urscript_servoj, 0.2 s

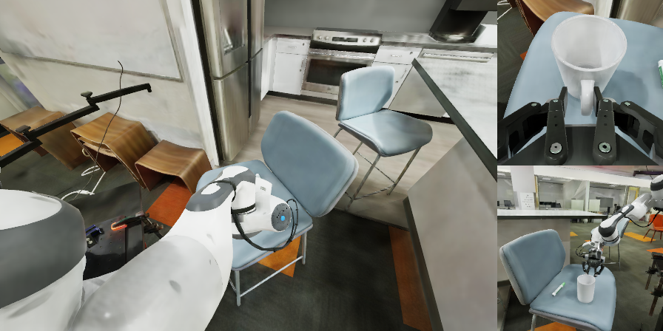R joints -59 78 49 -110 -16 145 -109, 534 99 92, -7 75 -66, 100 8 -1, 35. Camera 391 -325 726, 30 63 -71, 90 -44 -1
servoj([-1.0341, 1.3644, 0.8544, -1.9215, -0.2795, 2.5246, -1.9041])
rq_move(153)

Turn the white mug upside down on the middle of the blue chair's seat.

servoj([-1.0051, 1.3884, 0.8401, -1.8933, -0.2830, 2.5662, -1.8958])
rq_move(255)
